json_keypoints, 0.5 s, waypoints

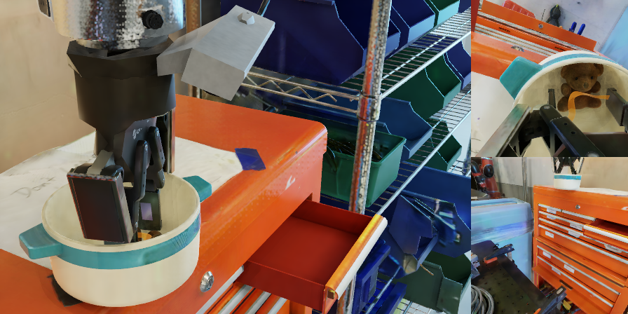R 644 152 356, 0 0 -100, -42 91 0, 58. Camera 346 432 619, 53 -74 -43, -81 -58 0
{"arm": {"points": [643.7, 152.8, 476.1, 660.5, 117.2, 356.3, 627.6, 187.6, 355.9]}}

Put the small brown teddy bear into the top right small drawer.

{"arm": {"points": [643.7, 153.0, 472.7, 659.6, 119.4, 352.9, 628.7, 185.8, 352.5]}}
